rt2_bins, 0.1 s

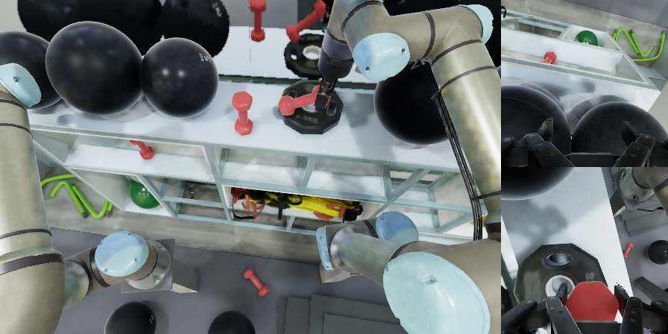R 324 -195 1023, 1 1 -100, -89 46 -1, 61. L 376 590 1057, 47 -2 -88, 1 100 -1, 88. Camera -172 19 1629, 46 -1 -89, -7 -100 -2

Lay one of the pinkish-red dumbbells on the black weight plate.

0 127 126 126 129 128 128 191 128 128 128 128 128 128 0
